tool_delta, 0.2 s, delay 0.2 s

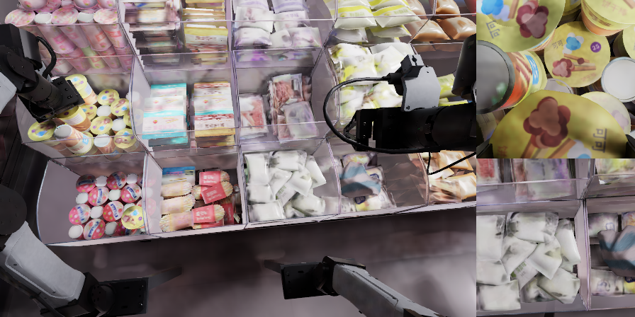R 272 349 213, -5 87 49, 100 2 6, 98. L -456 513 366, -27 91 31, 80 3 60, 66. Camera 705, 4 92 40, 100 -4 0

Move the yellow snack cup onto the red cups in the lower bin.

R500500500 L526507436481509530486
